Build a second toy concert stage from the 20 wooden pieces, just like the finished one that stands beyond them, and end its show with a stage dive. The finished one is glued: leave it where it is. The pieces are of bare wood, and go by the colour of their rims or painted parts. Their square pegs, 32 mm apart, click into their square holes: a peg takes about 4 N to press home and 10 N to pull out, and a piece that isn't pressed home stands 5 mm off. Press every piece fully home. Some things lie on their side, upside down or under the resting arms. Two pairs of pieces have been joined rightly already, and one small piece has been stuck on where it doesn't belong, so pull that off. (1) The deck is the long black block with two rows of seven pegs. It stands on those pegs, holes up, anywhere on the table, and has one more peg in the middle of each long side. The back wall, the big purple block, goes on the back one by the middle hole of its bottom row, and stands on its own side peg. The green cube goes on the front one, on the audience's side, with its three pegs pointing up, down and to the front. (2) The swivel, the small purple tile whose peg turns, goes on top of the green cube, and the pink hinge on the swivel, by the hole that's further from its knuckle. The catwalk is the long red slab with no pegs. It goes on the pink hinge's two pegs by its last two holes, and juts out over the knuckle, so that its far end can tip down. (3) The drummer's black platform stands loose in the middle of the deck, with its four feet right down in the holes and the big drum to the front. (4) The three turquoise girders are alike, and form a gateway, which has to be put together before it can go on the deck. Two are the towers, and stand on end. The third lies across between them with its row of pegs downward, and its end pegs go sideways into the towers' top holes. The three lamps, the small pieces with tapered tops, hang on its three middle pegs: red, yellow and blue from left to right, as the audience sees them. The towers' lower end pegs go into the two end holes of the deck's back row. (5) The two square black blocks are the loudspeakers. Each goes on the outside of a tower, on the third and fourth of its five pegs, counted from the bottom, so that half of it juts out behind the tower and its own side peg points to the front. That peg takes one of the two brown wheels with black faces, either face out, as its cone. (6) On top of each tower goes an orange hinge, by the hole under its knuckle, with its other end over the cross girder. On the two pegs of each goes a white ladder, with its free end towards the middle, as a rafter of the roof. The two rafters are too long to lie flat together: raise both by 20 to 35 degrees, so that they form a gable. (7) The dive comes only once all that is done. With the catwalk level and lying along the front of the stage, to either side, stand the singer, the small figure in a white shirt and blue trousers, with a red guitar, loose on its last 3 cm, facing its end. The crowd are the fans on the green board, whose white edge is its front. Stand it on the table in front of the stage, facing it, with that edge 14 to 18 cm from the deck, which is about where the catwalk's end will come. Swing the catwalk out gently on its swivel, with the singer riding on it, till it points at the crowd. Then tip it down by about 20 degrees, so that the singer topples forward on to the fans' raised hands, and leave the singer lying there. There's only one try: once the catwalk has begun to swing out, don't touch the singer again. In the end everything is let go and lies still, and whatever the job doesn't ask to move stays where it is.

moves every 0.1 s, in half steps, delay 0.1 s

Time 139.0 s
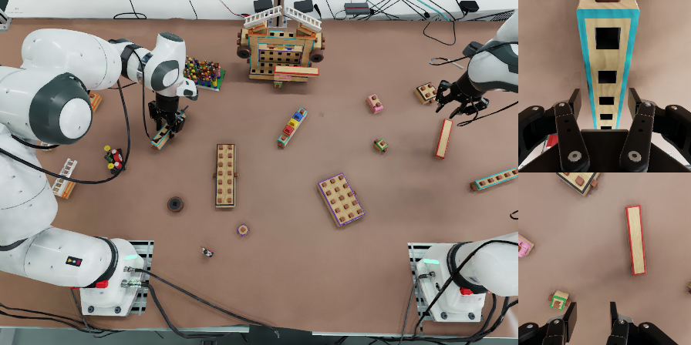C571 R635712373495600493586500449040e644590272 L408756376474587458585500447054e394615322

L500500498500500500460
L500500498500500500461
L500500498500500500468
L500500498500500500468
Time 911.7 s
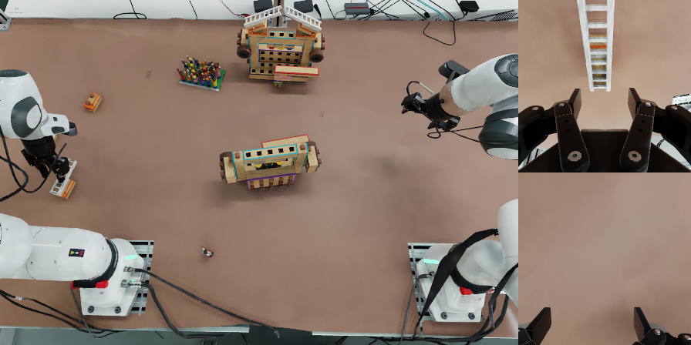C571 R613714369495596526586517451089e711634280 L328738328486587452596499471056e371593284

L492490510
L496494506
hold
hold
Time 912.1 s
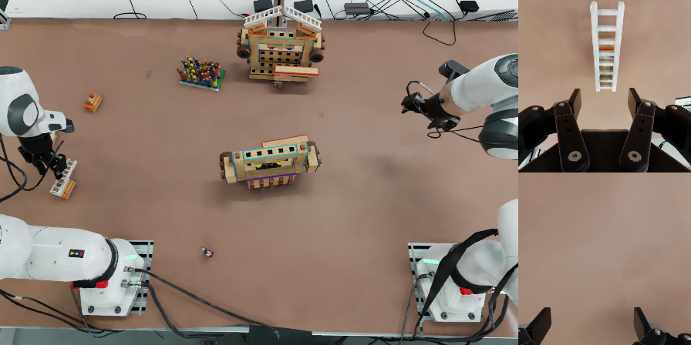C571 R612713369495596526586518452089e711634280 L327737329486587453596500471056e370593284

L500500496
hold
hold
hold
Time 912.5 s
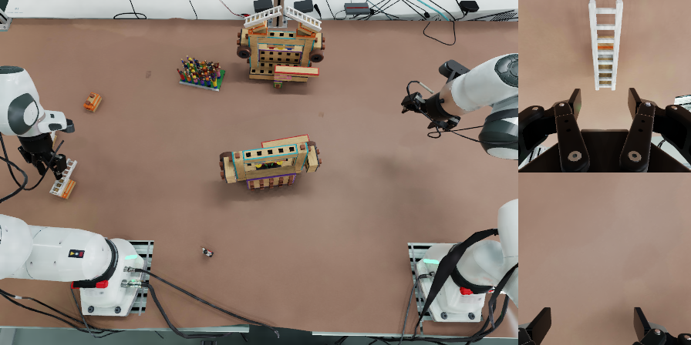C571 R613713369495596526586518451089e711634280 L327737329486587452596500471056e370593284

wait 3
L496518490
L492534482
L490556470
L488574460
L490578458
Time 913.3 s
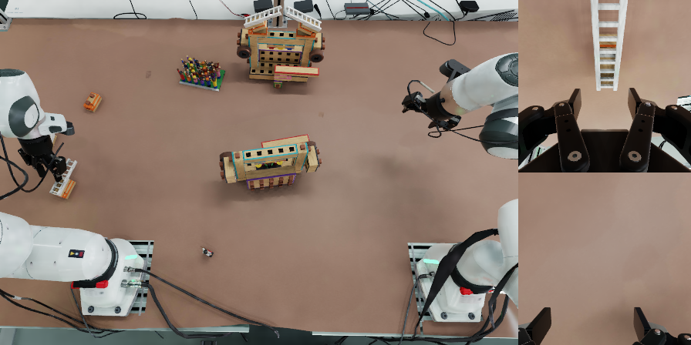C571 R613713369495596526586518451089e711634280 L326740327485586452596500471056e370593286

L492574458
L494560468
L496546474
L498532482
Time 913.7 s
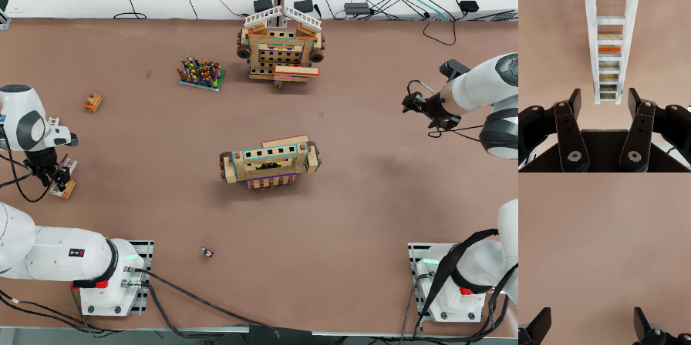C571 R613713369495596526586518451089e711634280 L324748322485586451596500471056e370595292

L502520488
L504514492
L504512492
L504512492
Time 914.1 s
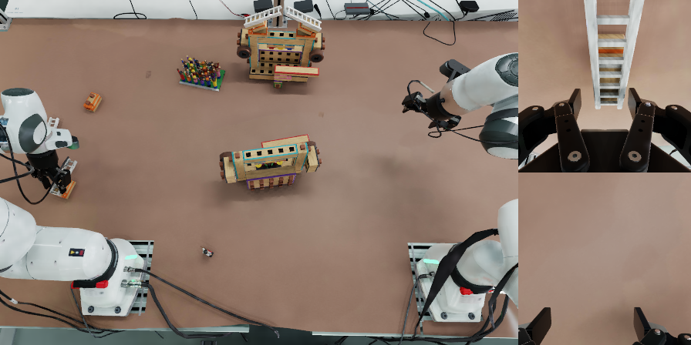C571 R613713369495596526586517451089e711634280 L324750321485586450596500471056e370596294

L504512492
L504510492
L504506494
L504502498
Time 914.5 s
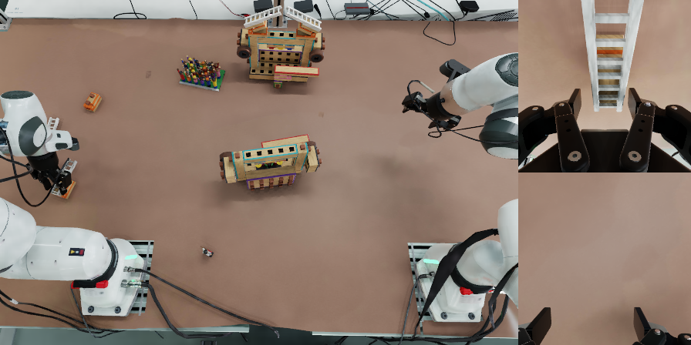C571 R613713369495596526586517451089e711634280 L324752320486586452596500471056e369596294

hold
L502498504
L502498504
L502498502
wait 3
L500498500500500500460
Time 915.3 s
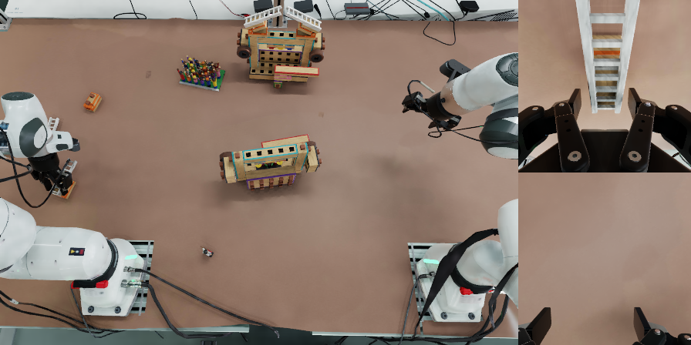C571 R613713369495596526586518451089e711634280 L325752320486587452596500471056e369596294

L500498500500500500460
L500498502500500500460
L500498502500500502462
L500498500500500502468
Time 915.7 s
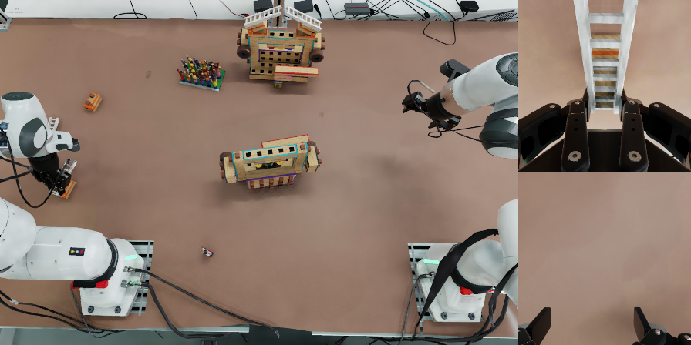C571 R613713369495596526586518451089e711634280 L325752320486587452596500471032e369596294

L500498500500500500468
L500498500500500500468
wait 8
L502468498
L506438500
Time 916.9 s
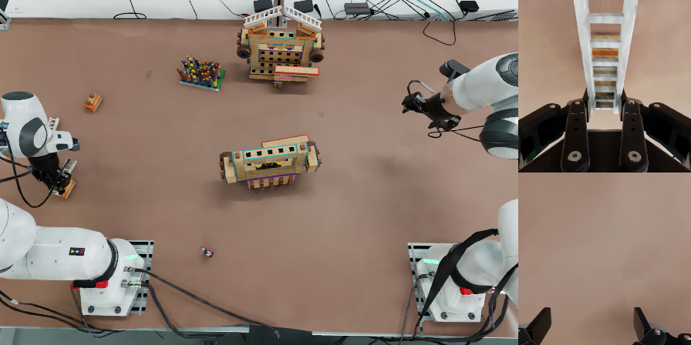C571 R613713369495596526586518451089e711634280 L324751320485586452596500471032e369595291

L520392502
L534356508
L548332512506504498490
L556324514508508498490
